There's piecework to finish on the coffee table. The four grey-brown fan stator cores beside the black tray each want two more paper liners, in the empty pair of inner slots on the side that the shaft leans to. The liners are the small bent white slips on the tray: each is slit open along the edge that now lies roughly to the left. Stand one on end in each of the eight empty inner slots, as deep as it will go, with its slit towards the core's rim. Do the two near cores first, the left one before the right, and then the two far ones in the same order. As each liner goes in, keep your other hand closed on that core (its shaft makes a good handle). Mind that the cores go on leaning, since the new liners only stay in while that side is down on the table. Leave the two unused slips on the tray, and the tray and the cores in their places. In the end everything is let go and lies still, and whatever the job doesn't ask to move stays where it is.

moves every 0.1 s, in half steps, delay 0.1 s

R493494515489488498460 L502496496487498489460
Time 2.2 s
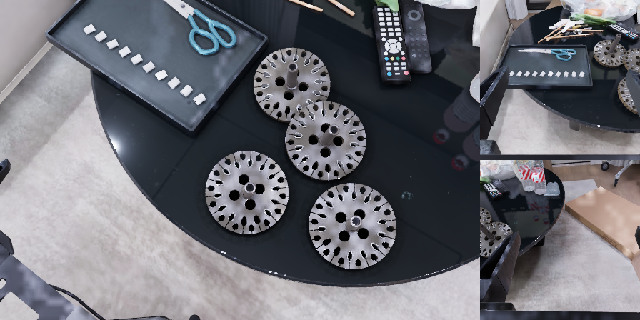C569 R562623204558516580581499441101 L427620301556515582582504443101

R484484529479476495460 L503494493473498480460
R486478549476468495473 L507492500469496478460
R496478562476470495492 L516494505469496478460
R500486572478470496500 L519496513468494479462
R512488571479478498500 L518490519468492479477
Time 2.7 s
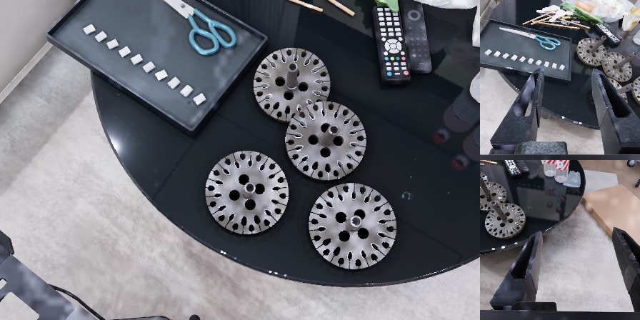C569 R559620212543526587590488459061 L428619301557523579582479447041

R511496573482478498500 L526486526468494479492
R512500575484478499500 L529486531468494479500
R511510576486480498500 L535488541469492481500
R514514574486482498500 L540488548469492481500
R507524574487480499500 L540496555470492482500
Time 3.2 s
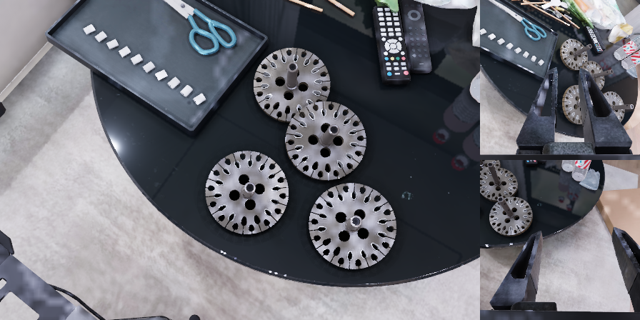C569 R562619231528538588596479479061 L435615309556534575578447466019

R510528572489482498500 L541500560473492483500
R505536568489480498500 L536510563475490486500
R502540568489480498500 L539514561475492486500
R497546564489480498500 L536522560475492486500
R492550560489478498500 L533526560476492488500
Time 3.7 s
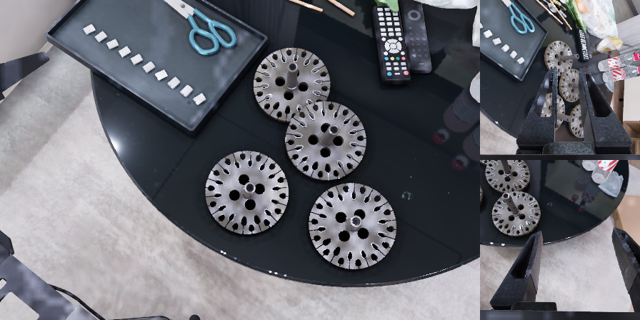C569 R564625245516544588597476494061 L444616322556541572571431484019

R488554555489476498500 L531534559477492489500
R484556553490476500500 L531536557479492488500
R478558548490474500500 L527544554478490486500
R473560544489472498500 L525548551475490486500
R468558541490470497500 L522554548473488487500
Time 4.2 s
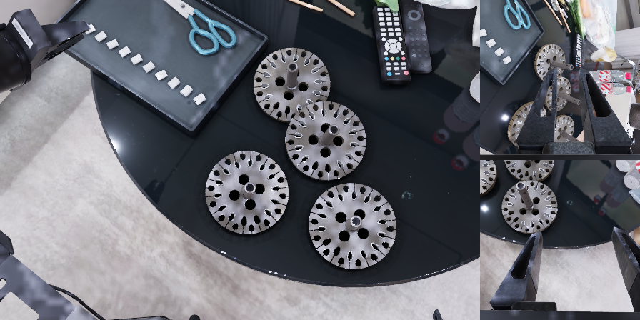C569 R561639259498553585595474518061 L453624338556548567561421506019

R462556540490468497500 L520554548475488486500
R455552537492466499500 L516560543474488484500
R451548538492462499500 L513564538471486484500
R448542537492460499500 L507568530468484483500
R448536540493460500500 L504568522470484482500
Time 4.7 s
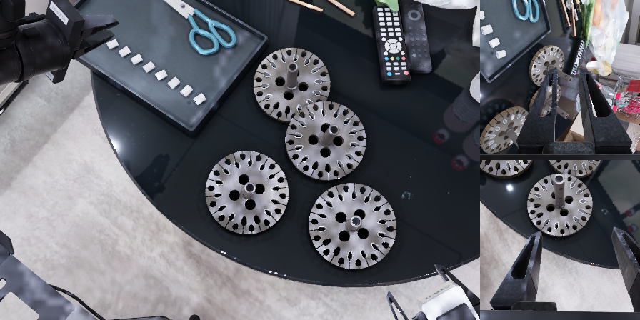C569 R551652267475560576584474548061 L457638349556555562546417532019

R448526545496460501500 L499566516470482482500
R449522549497460502500 L497564510468482483500
R447514553498460504500 L495558506468482483500
R447510556498460504500 L492554503468482483500
R444504555501460504500 L494546502469480485500
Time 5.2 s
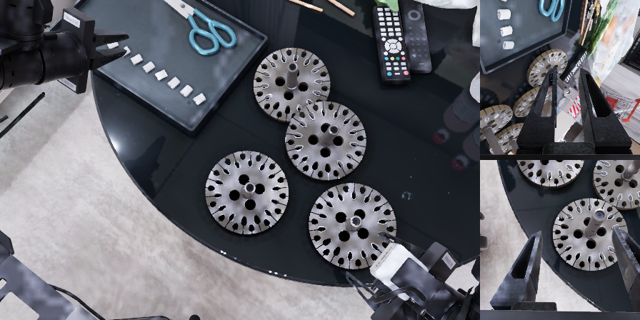C569 R538658277450562560563478575061 L457653352555562555525424560019

R444502555502462506500 L494542502469480485500
R446500551502464506500 L493538500471480484500
R447498550503464508500 L492540499471480484500
R449494549504468509500 L488540487469480485500
R451492548504470509500 L482538476471480487500
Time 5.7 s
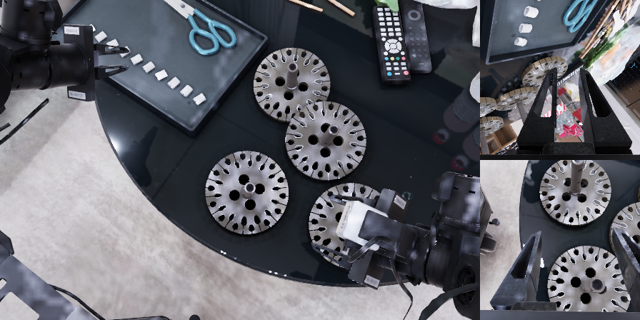C569 R527658287432559542539481590061 L456662352555567549504439579019

R452490542504472509500 L487532485471478487500
R455488540504476509500 L492530496468478486500
R457490536506478508500 L500524510469478485500
R460490534506480508500 L502518520472478485500
R461496531503482508500 L503516525472478488500
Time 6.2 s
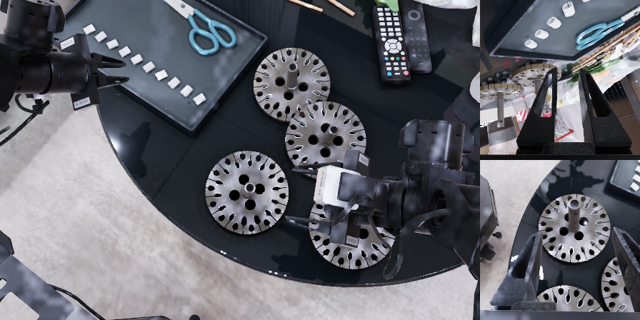C569 R516656296419553527519480596061 L454669351555572542480463591019

R464502529503482508500 L503516525472476488500
R471514521504486505500 L504514526471476487500
R477526516504490505500 L504516526471476487500
R486528508502494503500 L506520525477480489500
R492528506 L508522521481486491500
